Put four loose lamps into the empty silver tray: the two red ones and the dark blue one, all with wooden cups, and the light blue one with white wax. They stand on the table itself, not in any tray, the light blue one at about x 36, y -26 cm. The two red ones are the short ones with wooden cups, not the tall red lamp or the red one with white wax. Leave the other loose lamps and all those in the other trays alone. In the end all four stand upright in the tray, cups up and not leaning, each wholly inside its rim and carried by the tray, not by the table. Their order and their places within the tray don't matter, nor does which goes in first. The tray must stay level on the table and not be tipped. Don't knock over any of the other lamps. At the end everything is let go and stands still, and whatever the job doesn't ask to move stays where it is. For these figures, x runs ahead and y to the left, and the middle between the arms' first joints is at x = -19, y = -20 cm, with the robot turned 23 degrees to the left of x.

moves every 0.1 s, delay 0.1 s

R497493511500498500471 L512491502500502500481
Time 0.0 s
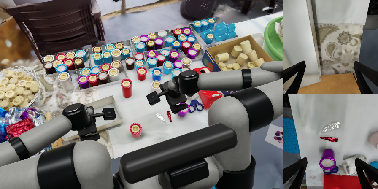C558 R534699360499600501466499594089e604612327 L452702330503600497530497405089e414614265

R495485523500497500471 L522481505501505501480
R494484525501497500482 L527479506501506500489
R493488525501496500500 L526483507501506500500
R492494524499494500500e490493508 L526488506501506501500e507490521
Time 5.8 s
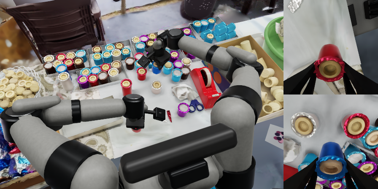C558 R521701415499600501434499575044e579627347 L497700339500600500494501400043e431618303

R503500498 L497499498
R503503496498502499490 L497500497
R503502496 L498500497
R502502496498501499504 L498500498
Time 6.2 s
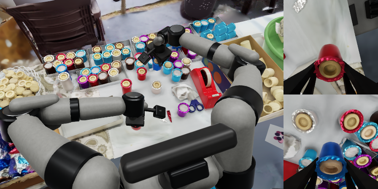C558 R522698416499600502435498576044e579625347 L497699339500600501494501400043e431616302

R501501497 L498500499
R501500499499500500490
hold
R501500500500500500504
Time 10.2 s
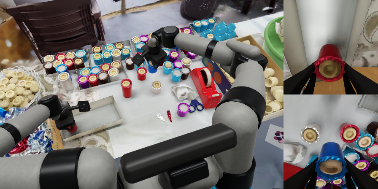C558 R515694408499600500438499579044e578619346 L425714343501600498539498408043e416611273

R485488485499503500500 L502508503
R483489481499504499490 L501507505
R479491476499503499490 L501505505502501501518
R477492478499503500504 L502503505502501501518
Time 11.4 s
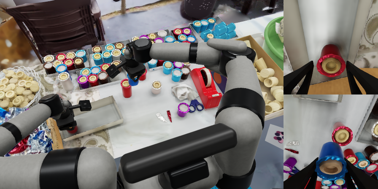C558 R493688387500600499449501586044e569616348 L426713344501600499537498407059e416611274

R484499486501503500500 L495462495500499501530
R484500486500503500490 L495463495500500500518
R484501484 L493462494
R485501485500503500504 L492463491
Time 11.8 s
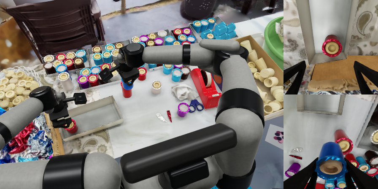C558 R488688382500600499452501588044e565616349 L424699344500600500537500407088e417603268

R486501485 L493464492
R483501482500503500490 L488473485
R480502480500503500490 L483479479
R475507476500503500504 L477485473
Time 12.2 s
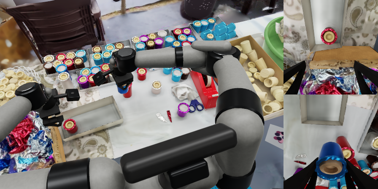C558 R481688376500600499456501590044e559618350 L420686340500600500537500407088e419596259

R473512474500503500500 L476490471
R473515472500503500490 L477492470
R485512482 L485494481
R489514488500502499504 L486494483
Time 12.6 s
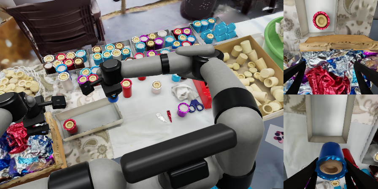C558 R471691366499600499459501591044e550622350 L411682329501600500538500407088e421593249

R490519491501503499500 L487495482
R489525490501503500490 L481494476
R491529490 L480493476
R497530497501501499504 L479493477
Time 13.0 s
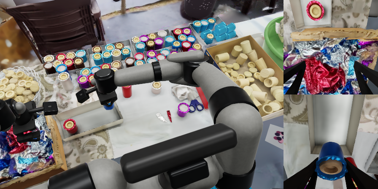C558 R466698361499600498461501592044e545628350 L407680323501600500537500407088e423591243

R501530500 L481494478
R500519500501500500490 L488496484
R499516500 L490496486
R499515501501500500504 L490496487
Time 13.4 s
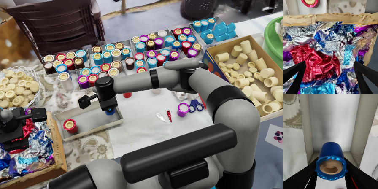C558 R467708361500600498463502593044e543635349 L401679317501600500537500407088e426590238

R499516502e496504498 L487496485
R500513500500499500490e497502499 L491497488
R500510498 L496498494
R499508499 L498498497
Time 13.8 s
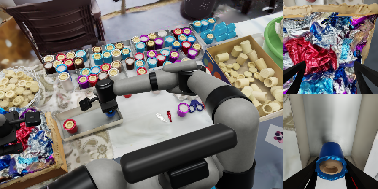C558 R466713361500600499463501593044e542637348 L397678313501600500537500407088e427589235

R500508500501500500504 L499499498
R500508499 L499499498
R500506499500499500490 L499499498
R500506500 L499499498
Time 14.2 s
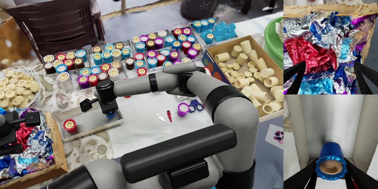C558 R466715361499600499463501593044e542638348 L397678313501600500537500407088e427589235

R500506501501500499504 L499499498
R499507500
R499504500501499500517
R500502501501499500517
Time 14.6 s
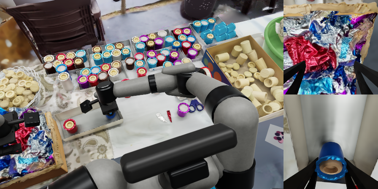C558 R466717361500600498463502593044e541639347 L397677312501600500537500407088e427589235

R501501502501500500513
hold
hold
R501501502
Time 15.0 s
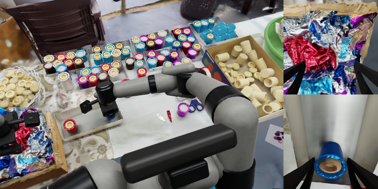C558 R466717361500600498463502593059e541639347 L397677312501600500537500407088e427589235

hold
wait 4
R501479501
R502458502
R509449514500495500510
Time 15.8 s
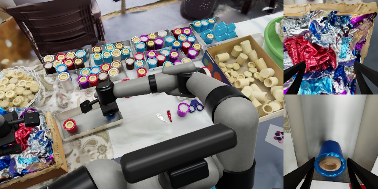C558 R466714361500600499462501592059e543637348 L397677312501600500537500407088e427589235

R515452525500489500510
R523466529499486499507
R524474530499485499500
R521483526499485499500
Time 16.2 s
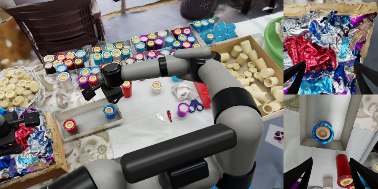C558 R470699369499600501450499587068e549623350 L397677312501600500537500407088e427589235

R519490524499486499500
R518495524499485499500
R519497526500485499500
R520498527500485499500
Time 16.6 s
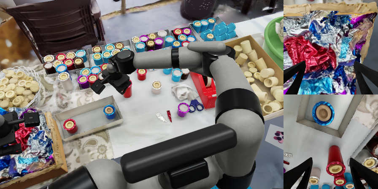C558 R477695378499600499429500571069e558618350 L397677312501600500537500407088e427589235

R520499525500485499500
R520499525499485499500
R520500525499485499500
R520500525500485499500
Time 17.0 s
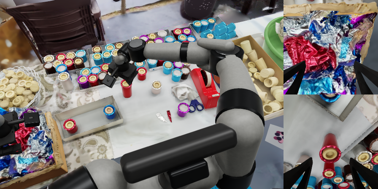C558 R483694389499600500415499552069e562617349 L397677312501600500537500407088e427589235

R520501523499484499500
R519501523499485499500
R519501524500486498500
R518501522500485498500
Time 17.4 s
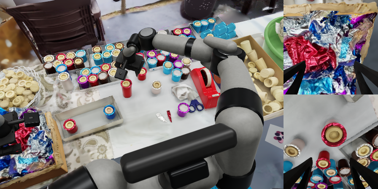C558 R489694398498600500406498535069e564618350 L397677312501600500537500407088e427589235

R515501521499485499500
R514501521499486499500
R515502521499487499500
R513505520499488499500
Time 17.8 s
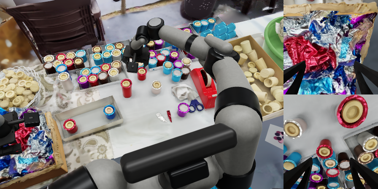C558 R498695409499600500401499513069e559620351 L397677312501600500537500407088e427589235

R512507519499490500500
R506514511499492500500
R499518504499494501500
R497519500499495501500
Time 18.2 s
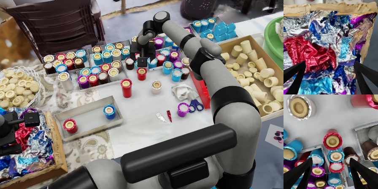C558 R504698417501600501400501502069e551624352 L397677312501600500537500407088e427589235

R496511498499497501500
R498508498
R497507499
R497508499
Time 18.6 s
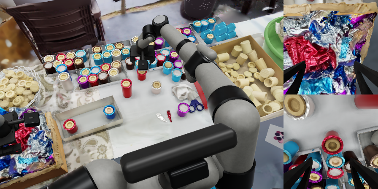C558 R504702417501600501400501498069e548628353 L397677312501600500537500407088e427589235

R497508497
R498506498
R497504499
R497505498
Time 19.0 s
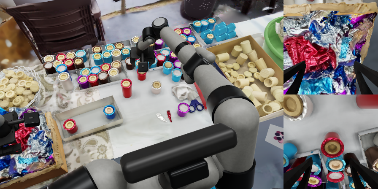C558 R504705417501600501400501498069e547630352 L397677312501600500537500407088e427589235

R497506498
R498504499
R497500499
R497498499
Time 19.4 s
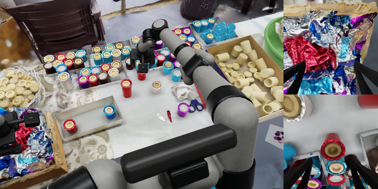C558 R504708417500600501400501499069e547632352 L397677312501600500537500407088e427589235

R498498499
R498498499
hold
hold
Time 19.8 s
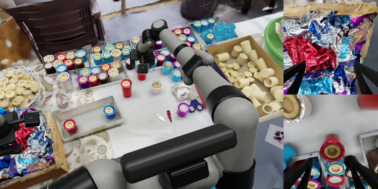C558 R503708417501600500400501498069e547632352 L397677312501600500537500407088e427589235

hold
hold
hold
hold
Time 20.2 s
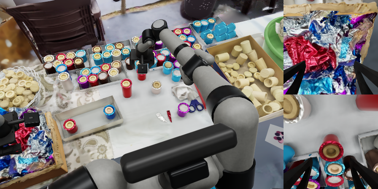C558 R503708417500600500400500498069e547632352 L397677312501600500537500407088e427589235

hold
R500509499
R499518497
R499523498
R497524497
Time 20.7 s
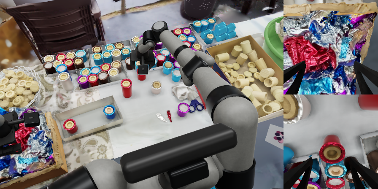C558 R504711417500600500400500499069e547634352 L397677312501600500537500407088e427589235

R495518497
R495515496
R496509497499499500468
R497505497499499500468
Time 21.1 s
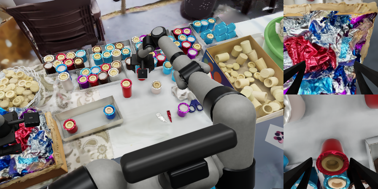C558 R503717417500600501400500499063e544639351 L397677312501600500537500407088e427589235

R497501498500499500480
R498500498500499499493
R499500499500500500493
R501500501500501500493
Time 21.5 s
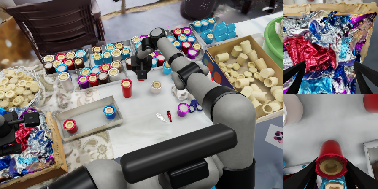C558 R502718416500600500400500497045e543640351 L397677312501600500537500407088e427589235

R499485500501500500490
R501480498500500499490
R505465499
R509453503502503499490
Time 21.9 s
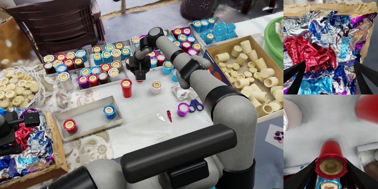C558 R500714413499600498400499496044e546634352 L397677312501600500537500407088e427589235

R509447501
R507463504
R506485505
R504502500
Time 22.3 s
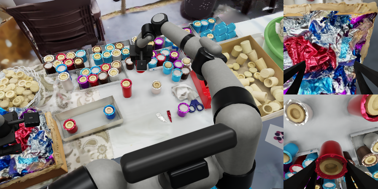C558 R501698413498600500400498498044e552622352 L397677312501600500537500407088e427589235

R504505498
R503502499
R503501500
R502501500
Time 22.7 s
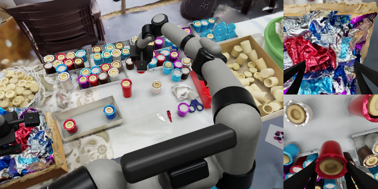C558 R502699413499600500400499498044e552622352 L397677312501600500537500407088e427589235

hold
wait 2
R492483491500501500490
R483465482500503500490
R475463480501503501490
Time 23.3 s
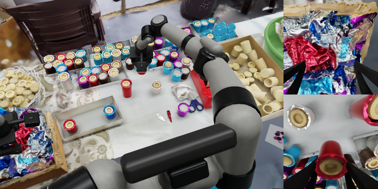C558 R503699412501600499400501500044e553622352 L397677312501600500537500407088e427589235

R476471484502503502490
R479490479500503500490
R479500475499504499490
R475499474500504500490
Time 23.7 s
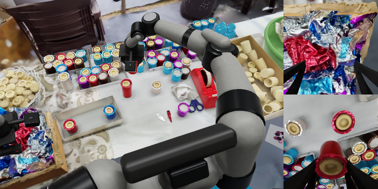C558 R492688404500600500400500504044e557614350 L397677312501600500537500407088e427589235

R482497483
R482495484500503501490
R479498480500505500490
R472499471500503500490
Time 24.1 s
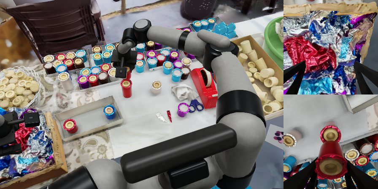C558 R484688395500600500401500511044e557613350 L397677312501600500537500407088e427589235

R478498479
R479498481500502501490
R477499478500505501490
R472500472499504501490
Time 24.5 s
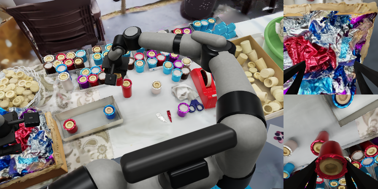C558 R476688387501600500401500516044e554612349 L397677312501600500537500407088e427589235

R476498477
R478500479500502500490
R478503478500505500490
R471504470499504500490
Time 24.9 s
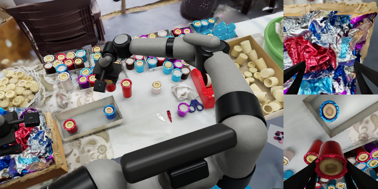C558 R468689379500600500402500522044e550612349 L397677312501600500537500407088e427589235

R477501476
R479504478499501500490
R479508478500504500490
R472509470500503500490
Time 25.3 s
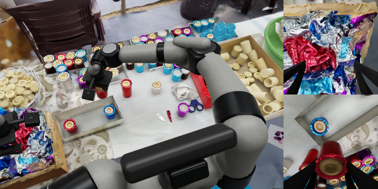C558 R460689372500600500403500525044e545613349 L397677312501600500537500407088e427589235

R479506477
R478505478499501501490
R477507479500503501490
R472510472499503501490
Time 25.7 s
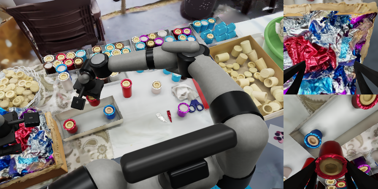C558 R452692364500600500404500529044e539615348 L397677312501600500537500407088e427589235

R479506478
R482506483500501501490
R484511486
R483519484500501501490
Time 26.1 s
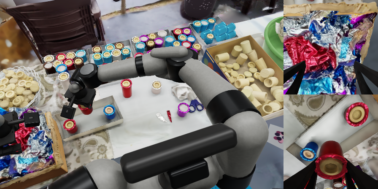C558 R444695355501600499406501533044e531619346 L397677312501600500537500407088e427589235

R482522484
R489526493
R494527498
R496518498
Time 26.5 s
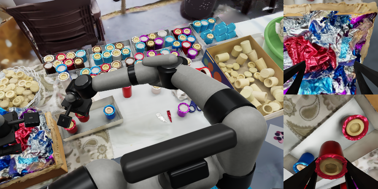C558 R440704351501600498406502534044e525624344 L397677312501600500537500407088e427589235

R496514498
R495513498
R495514500
R496511498
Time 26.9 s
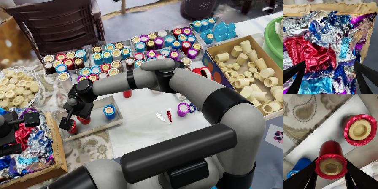C558 R440710351501600499406501535044e524627343 L397677312501600500537500407088e427589235

R495508498
R495507498
R496507498
R496506498
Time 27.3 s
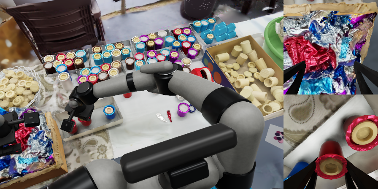C558 R440714351501600498406502535044e523630343 L397677312501600500537500407088e427589235

R495504499
R495504498501499502504
R496505498501499502490
R496505498501499501493
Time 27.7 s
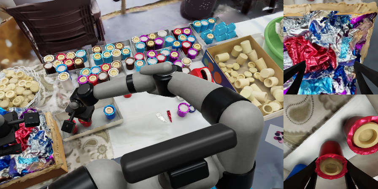C558 R440716351501600498406502535044e523631342 L397677312501600500537500407088e427589235

R496502500501499501517
R496500500501499502517
R496500499501499502513
R497500500
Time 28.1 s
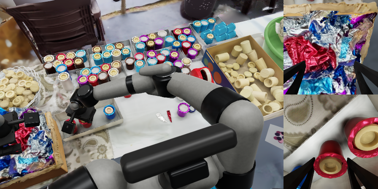C558 R440717351501600499406502535059e523631342 L397677312501600500537500407088e427589235

R498500501
hold
hold
hold
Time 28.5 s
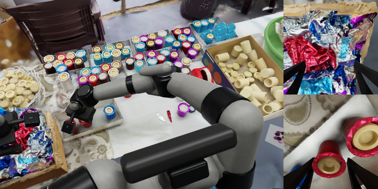C558 R439717351500600499406500535059e523632342 L397677312501600500537500407088e427589235

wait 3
R501478501
R503456502
R516447511
R528452521
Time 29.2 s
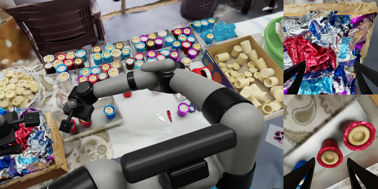C558 R439707350498600500405498532059e526627344 L397677312501600500537500407088e427589235

R538469525499503497500
R537479524499503497500
R524488514
R523493511
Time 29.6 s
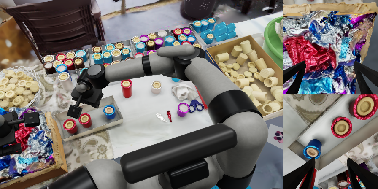C558 R451696358499600501406499535059e537617348 L397677312501600500537500407088e427589235

R528495513499501500500
R535496519
R526498517
R523499514
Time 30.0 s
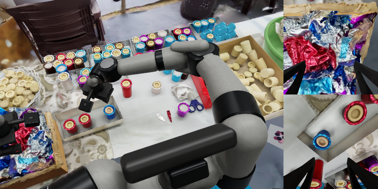C558 R461694364500600501407500536059e546614349 L397677312501600500537500407088e427589235

R526499512498500500500
R534500518
R526500516
R525500514500502500500
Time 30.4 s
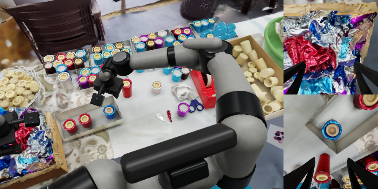C558 R470694368500600500407500536059e554613349 L397677312501600500537500407088e427589235

R526499513499501500500
R534499518
R526500516
R524499515
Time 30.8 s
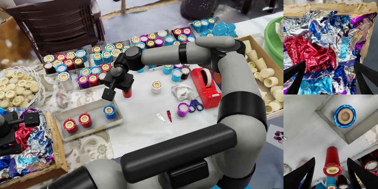C558 R481695375500600500407501537059e562611348 L397677312501600500537500407088e427589235

R526499514500501501500
R535500520
R526500516
R524500514499502500500
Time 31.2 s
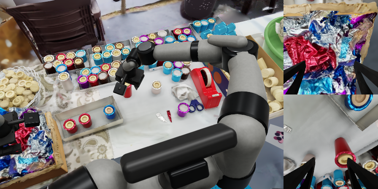C558 R492695381500600500408500539059e569609346 L397677312501600500537500407088e427589235

R526499515
R536499522
R526498518
R523498516501502500500
